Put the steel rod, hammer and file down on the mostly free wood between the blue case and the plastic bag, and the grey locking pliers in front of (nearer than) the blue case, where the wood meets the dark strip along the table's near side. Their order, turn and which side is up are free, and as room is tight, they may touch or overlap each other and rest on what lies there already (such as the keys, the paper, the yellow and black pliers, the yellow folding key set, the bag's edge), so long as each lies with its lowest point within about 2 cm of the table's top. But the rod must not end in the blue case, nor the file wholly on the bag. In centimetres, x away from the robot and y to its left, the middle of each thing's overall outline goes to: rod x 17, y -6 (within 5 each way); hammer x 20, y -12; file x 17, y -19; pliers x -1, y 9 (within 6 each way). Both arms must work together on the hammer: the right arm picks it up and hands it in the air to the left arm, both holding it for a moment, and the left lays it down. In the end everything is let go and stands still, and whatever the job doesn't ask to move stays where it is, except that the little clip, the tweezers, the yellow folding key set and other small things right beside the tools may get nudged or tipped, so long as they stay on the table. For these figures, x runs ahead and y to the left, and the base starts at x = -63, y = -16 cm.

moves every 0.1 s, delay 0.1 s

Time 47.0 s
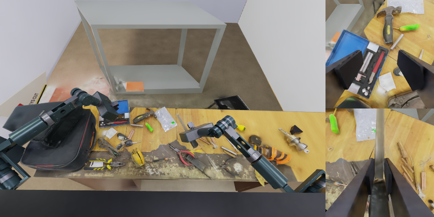C555 R540699350484589543594501534014e611636259 L442692376539588525554500416055e371623284 E500556

R471521525498517501490e451499518
R464520522498517500490e444495521
R456516518499516500490e441490521
R453513512500514500490e442486519
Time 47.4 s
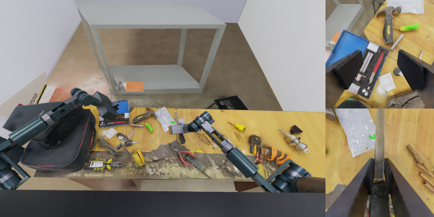C555 R527708359496590543600501508014e590633267 L442692376539588525554500416055e371623284 E500556

R450506506501511500490e444482516
R452502500501509500490e449480513
R459498499501506500490e457480510
R467496498501503500490e468483507
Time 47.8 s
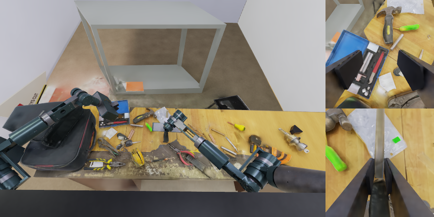C555 R508710361503589545600500493014e571627273 L442692376539588525554500416055e371623284 E500556

R479497497501502500490e481489504
R492498499e492495501
R498499500
hold
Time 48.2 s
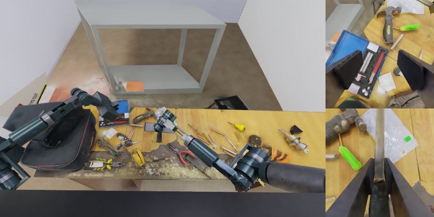C555 R503709361504589546600500491014e564624275 L442692376539588525554500416055e371623284 E500556

hold
hold
R500504500
R500509500
R500510500
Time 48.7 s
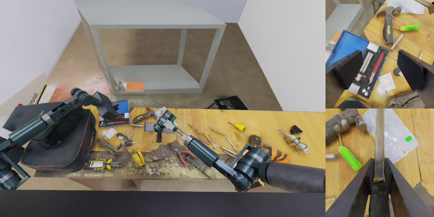C555 R502711361504589546600500492014e564623275 L442692376539588525554500416055e371623284 E500556

R501510500
R500510500e500494509
R500510499e500493510
R501508501
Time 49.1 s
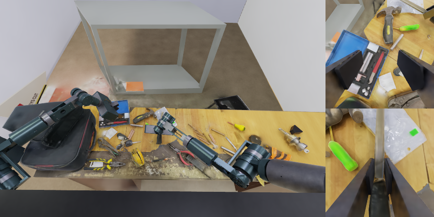C555 R503716361504589546600500491014e563622277 L442692376539588525554500416055e371623284 E500556

R501508501
R500506500
R500505500
R500503500500500500514
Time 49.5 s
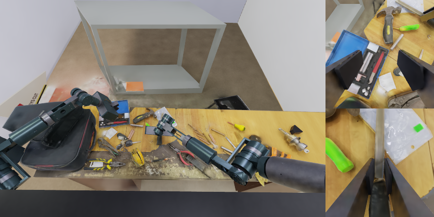C555 R503718361504588546600500492014e562620278 L442692376539588525554500416055e371623284 E500556

R500500500500500499513
R501500500500500500505
hold
hold
